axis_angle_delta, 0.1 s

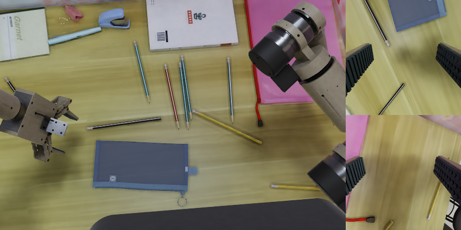R 373 -347 104, -20 -41 -89, -93 -22 30, 76. L 355 235 117, 4 -23 -97, -92 38 -12, 71. Camera 99 27 901, 34 -3 -94, -8 -100 0

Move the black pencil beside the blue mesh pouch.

right position: 0.0 0.0 0.0
left position: 3.7 4.5 -2.2; rotation: 0.18 0.12 -0.98 11.8; gripper: 6.1
